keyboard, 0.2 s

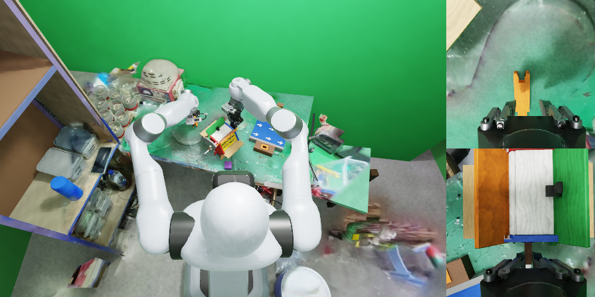R 64 1151 750, -7 99 -7, -72 0 70, 12. L -170 1193 856, -4 92 38, -100 -1 -7, 40. Camera 1247, 1 88 48, 100 -1 0

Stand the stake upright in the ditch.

R> x12
